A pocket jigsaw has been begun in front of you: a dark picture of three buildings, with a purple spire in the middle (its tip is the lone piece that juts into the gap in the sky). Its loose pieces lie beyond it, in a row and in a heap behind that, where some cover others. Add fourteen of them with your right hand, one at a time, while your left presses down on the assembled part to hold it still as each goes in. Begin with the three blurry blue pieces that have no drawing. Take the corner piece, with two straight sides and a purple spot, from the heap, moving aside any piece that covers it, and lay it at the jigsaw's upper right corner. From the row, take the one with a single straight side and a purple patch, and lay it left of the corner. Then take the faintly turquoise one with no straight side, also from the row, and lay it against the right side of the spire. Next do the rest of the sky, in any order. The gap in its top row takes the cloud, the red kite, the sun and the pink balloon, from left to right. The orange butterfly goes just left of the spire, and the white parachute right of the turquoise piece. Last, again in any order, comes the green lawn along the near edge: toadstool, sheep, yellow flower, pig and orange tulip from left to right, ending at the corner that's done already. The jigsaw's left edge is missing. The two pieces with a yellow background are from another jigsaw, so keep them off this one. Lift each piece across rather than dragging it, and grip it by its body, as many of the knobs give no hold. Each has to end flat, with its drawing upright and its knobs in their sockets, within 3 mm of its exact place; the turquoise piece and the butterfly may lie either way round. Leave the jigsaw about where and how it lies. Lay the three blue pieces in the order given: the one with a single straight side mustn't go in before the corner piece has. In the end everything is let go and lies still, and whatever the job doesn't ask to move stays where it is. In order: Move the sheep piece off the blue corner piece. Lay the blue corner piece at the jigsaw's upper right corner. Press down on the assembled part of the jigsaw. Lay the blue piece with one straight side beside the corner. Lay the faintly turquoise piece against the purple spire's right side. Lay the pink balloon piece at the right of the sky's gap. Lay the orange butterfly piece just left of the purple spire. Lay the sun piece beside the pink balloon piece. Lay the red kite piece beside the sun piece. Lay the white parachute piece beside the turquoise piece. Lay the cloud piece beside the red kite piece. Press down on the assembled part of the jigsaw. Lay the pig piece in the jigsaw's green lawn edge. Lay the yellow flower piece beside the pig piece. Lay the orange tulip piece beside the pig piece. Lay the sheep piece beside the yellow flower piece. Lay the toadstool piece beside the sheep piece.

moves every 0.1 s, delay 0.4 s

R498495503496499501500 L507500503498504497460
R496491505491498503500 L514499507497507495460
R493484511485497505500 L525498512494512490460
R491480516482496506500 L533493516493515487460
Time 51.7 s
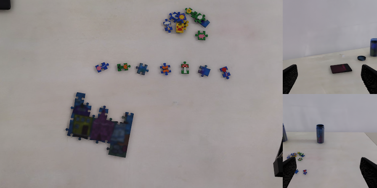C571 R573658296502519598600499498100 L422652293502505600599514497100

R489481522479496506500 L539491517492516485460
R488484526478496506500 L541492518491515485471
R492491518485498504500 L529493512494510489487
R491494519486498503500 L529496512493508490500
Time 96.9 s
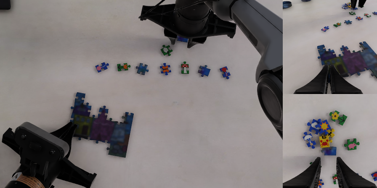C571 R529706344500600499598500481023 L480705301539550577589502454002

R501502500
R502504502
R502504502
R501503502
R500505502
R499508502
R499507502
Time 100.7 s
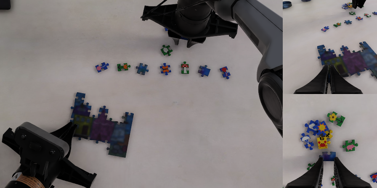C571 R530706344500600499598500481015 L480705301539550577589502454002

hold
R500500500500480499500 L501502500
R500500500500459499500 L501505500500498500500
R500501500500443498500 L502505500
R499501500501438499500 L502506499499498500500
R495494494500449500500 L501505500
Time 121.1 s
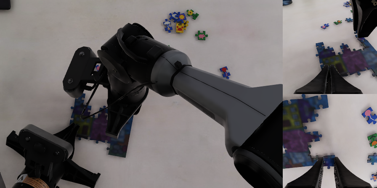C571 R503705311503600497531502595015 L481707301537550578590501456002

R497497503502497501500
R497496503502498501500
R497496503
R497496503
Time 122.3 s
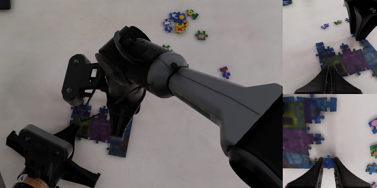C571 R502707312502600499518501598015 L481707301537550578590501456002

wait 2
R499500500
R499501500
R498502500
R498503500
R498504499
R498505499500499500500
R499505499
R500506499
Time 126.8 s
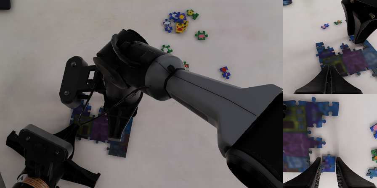C571 R501708312501600500517500599022 L481707301537550578590501456002

R518491534500504500500
R516496528499503500500
R512498518
R510500514499503500508
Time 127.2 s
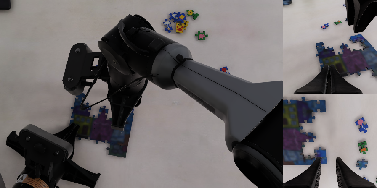C571 R503703317501600500520500598022 L481707301537550578590501456002

R507502512499503500508
R507502512499504500505
R506502511499503500500
R505500508
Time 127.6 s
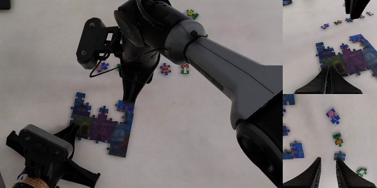C571 R508703326501600501523499597023 L481707301537550578590501456002

R503501505500503500500
R501503503499504500500
R501505502500505501500
R501506502500505501500
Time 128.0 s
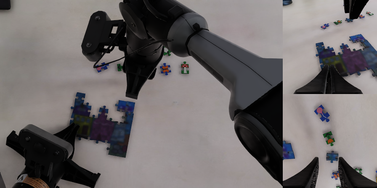C571 R510705329501600500525499597029 L481707301537550578590501456002

R501503502500504501495
R501502502500503500495
R501501502
R501500502
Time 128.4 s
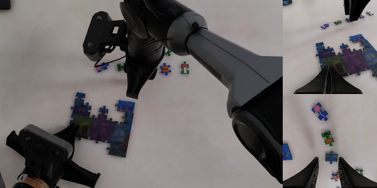C571 R510706329502600499527500596029 L481707301537550578590501456002

R501499502
R501499502
R501498502
R501498502
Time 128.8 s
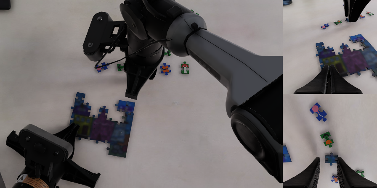C571 R510707329502600499528500596025 L481707301537550578590501456002

R501499502
hold
hold
hold
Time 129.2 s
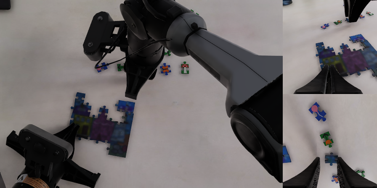C571 R510707329502600499529500596025 L481707301537550578590501456002

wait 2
R501501501
R501503501
R501506501
R501509501
R501508501
R500506500
R501504499
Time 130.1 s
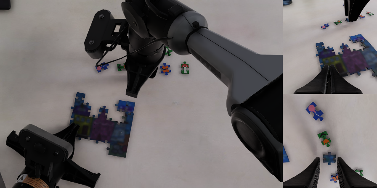C571 R511707330502600499530500595025 L481707301537550578590501456002

R501503499
R501504498
R501504498
R501503498
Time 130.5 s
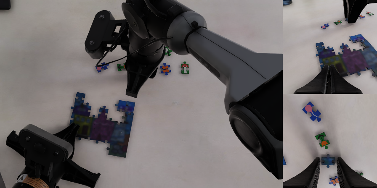C571 R511709330501600500530500595025 L481707301537550578590501456002

R501502498
hold
hold
R500501499500500500485
R500501499500500500485
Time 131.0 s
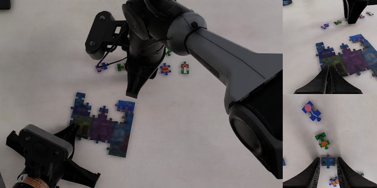C571 R511709330501600500530500595025 L481707301537550578590501456002

R500501498499500500493
R501501498
R501501498
hold
R501498498499500500506
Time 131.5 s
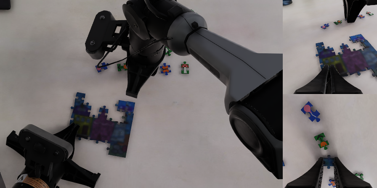C571 R511709331501600500530499595015 L481707301537550578590501456002

R501496499
R500490499
R500484500
R496479494500499500500
R491474491501497501500
R482476482502497502500
R475481472502496501500
R475486471501497501500
R476490471501498501500
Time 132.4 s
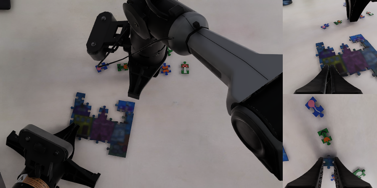C571 R511707329502600498529501596015 L481707301537550578590501456002

R478491474502498502500
R480492477
R481493482502499502500
R483495488502499502500
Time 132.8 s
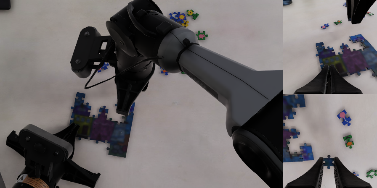C571 R505703320502600499524501597015 L481707301537550578590501456002

R485497492503499503500
R487498495503498503500
R489497497503499503500
R490498500503498502500
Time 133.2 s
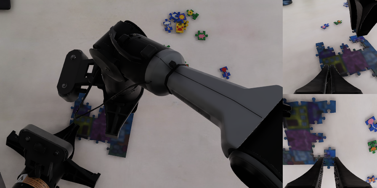C571 R501704311504600497522502598015 L481707301537550578590501456002

R492500502502498502500
R493502503502498502500
R495504503502498502500
R495502503502498502500
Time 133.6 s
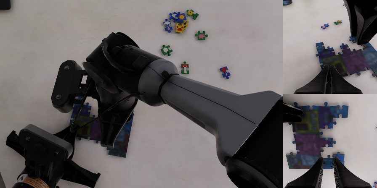C571 R499705308504600498520502598015 L481707301537550578590501456002

R495500503
R494498503
R494497503
R495497503
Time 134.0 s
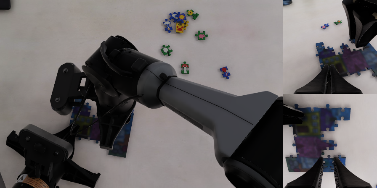C571 R499706307503600498519501598015 L481707301537550578590501456002

R495497503
R495497503
R496497502
R496498502
R497498502
